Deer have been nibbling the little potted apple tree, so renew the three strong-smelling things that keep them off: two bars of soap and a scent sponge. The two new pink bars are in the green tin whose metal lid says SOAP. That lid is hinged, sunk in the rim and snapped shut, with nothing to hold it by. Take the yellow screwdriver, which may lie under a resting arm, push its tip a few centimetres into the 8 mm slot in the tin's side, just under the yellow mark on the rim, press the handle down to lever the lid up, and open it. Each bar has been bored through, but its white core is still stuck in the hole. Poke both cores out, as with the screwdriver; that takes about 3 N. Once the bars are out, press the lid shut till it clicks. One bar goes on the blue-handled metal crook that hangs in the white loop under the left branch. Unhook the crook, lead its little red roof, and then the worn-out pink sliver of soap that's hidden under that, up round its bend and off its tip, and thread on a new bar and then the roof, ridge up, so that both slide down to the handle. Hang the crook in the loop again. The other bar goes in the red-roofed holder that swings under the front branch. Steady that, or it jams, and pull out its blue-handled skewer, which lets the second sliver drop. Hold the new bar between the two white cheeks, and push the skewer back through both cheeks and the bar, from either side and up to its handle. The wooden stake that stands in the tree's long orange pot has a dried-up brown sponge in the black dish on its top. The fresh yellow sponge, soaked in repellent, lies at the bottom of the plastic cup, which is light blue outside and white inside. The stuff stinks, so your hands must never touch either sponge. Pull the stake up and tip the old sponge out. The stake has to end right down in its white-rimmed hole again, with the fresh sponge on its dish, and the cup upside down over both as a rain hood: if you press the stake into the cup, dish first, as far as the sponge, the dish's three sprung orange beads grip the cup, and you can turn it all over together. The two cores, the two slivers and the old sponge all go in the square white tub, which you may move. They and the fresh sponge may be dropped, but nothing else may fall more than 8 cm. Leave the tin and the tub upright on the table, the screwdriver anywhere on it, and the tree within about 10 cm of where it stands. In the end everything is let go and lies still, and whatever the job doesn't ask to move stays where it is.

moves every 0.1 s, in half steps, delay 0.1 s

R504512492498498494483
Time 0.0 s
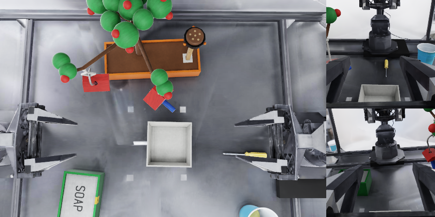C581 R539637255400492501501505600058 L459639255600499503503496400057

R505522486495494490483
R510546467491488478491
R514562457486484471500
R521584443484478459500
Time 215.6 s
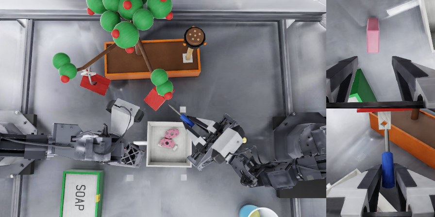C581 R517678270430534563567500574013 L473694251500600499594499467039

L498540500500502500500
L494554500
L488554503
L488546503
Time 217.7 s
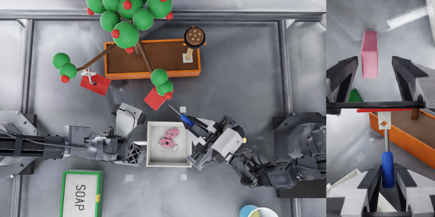C581 R517678270430534563567500574013 L474709250501600499594499467039

L490506503
L494502502
L496502502
L496502502
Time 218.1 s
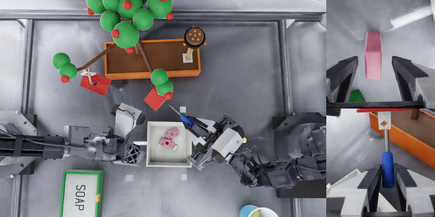C581 R517678270430534563567500574013 L473710251500600499594500466039

L496502502
L496502502
L496502502
L496502502
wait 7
L500498502500502500469
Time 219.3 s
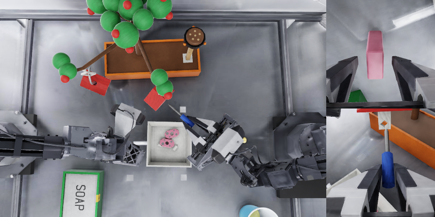C581 R517678270430534563567500574013 L472710251499600499594500466039

L500498500500502500469
L502498500500500500481
L502498500500500500490
L500500500500500500491
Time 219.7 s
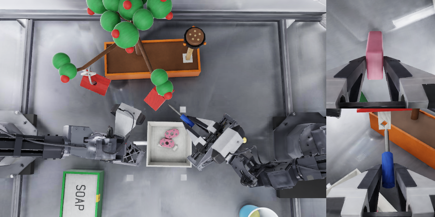C581 R517678270430534563567500574013 L472710251499600499594501465018

L502498500500500500491
hold
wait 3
L502488500
L502476500
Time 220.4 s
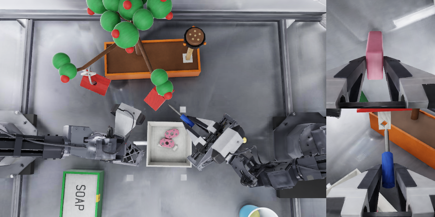C581 R517678270430534563567500574013 L472710251498600499594501465018

L506448500500500496490
L512422499498500492490
L516420501488500471490
L518430503482502453490
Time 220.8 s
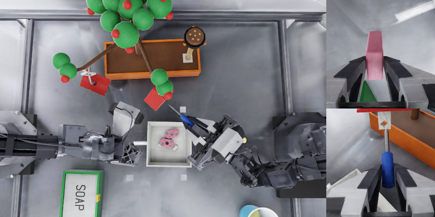C581 R517678270430534563567500574013 L471703251499600498593500464018

L516450507481500441490
L514468507485500437490
L514474507493498436490
L514476507499496434490
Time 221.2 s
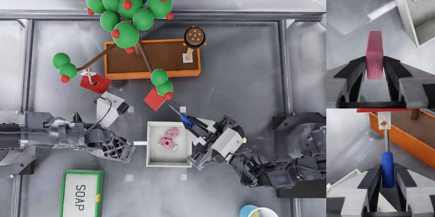C581 R517678270430534563567500574013 L474695252528595489588470464018

L514476509509496435490
L513476511515496437490
L513474511525496443490
L511474511531494446490
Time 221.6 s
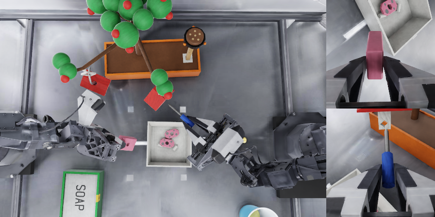C581 R517678270430534563567500574013 L476691254562578493570440462018

L510474507542494454490
L510474509550492459490
L509476514552486467490
L505484514555486475490
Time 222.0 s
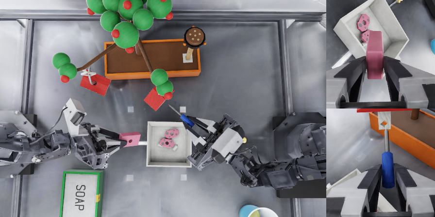C581 R517678270430534563567500574013 L478685256582555511552433447018

L503486514557484483490
L503488514559482487490
L503488512562480493490
L507482512562478495490
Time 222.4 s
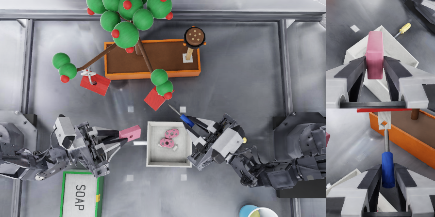C581 R517678270430534563567500574013 L478682259586537536551449431018

L508480508558474497490
L506480506558472499490
L506480506556468501490
L506480506554466501490
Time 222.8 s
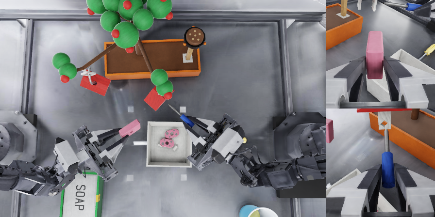C581 R517678270430534563567500574013 L479680261579520559562476425018

L521484521538472500490
L534486534524482499490
L532488538514488497490
L524490533510490497490
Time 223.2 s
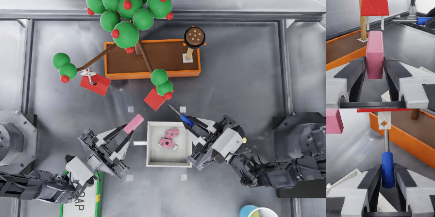C581 R517678270430534563567500574013 L482677265567504574574496433018

L515492513508496498490
L508494502
L504496498
L504496498
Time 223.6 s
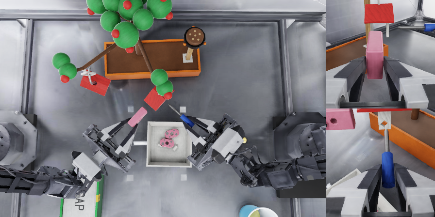C581 R517678270430534563567500574013 L484677268565502576576498435018

L504494498
L504494498
L502496498
L502496500
L502496500
L502496500
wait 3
L502498498
hold
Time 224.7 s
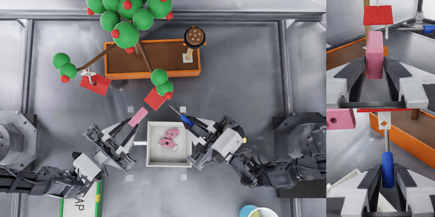C581 R517678270430534563567500574013 L485677268565500576576498435018

hold
hold
R496502500498500498490 L510500505498500498490
R492504498 L521504513496502494490
R490504501498502498490 L523504517494502494490
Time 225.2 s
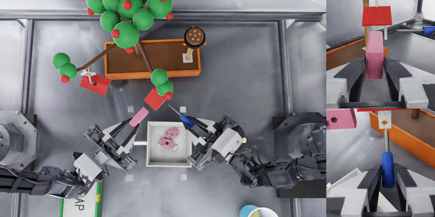C581 R517678270430534562567501574013 L486677269565500576576498435018

R490502503 L517502517496500496490
R494504502 L515500513
R496504504 L513500511
R498504504 L513500513
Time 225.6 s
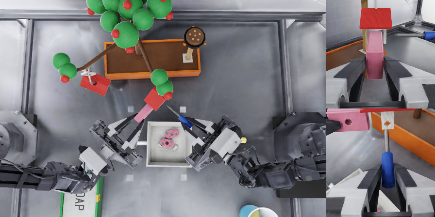C581 R516678270430535562567501574013 L489677271565500576576496435018

R498504504 L513500513
R498504504 L513500513
R498504504 L508500508
R498504504 L504500504
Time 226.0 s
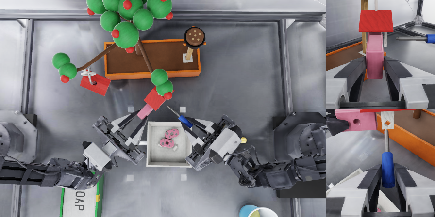C581 R516678270430535562567501574013 L491677274565500576576495435018

R496502502
hold
hold
hold
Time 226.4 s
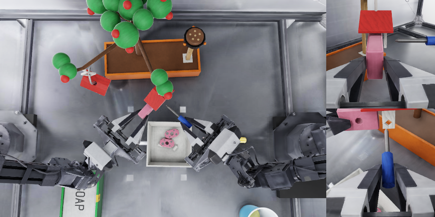C581 R516678270430535563567501574013 L491677274565500576576495435018

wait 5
R498500504 L508498510
R494498508 L517498517
R493498510 L523500525
R492498508 L521502525
R494498506 L519500521
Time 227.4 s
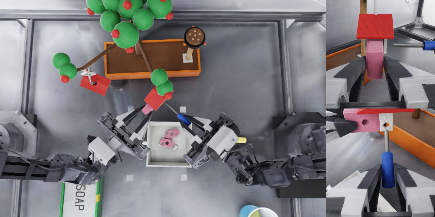C581 R515678271431535563568501574013 L494677277565500576576494435018

R496498502 L513500511
L510500505
L510500507
L510500509
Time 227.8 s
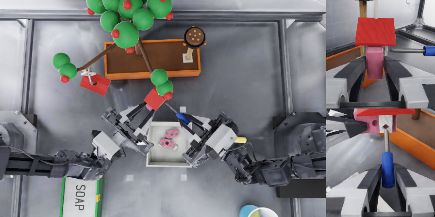C581 R515678272431535563568501574013 L496676280565500576576493435018

L511500513
L513500511
L508502508
L504502504
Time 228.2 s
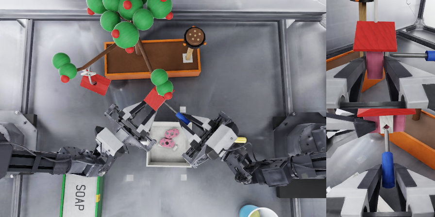C581 R514678272431535563567501574013 L498676282565500576576493435018

hold
hold
hold
L500502498
L500502498500500502490
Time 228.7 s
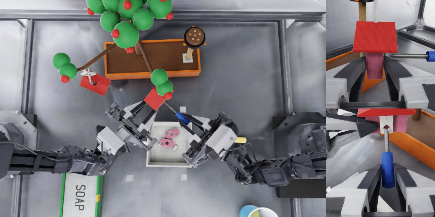C581 R514678272431535563567501574013 L498676282565500576576494435018

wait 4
R498500502
R494500504
R492500508
R493502510
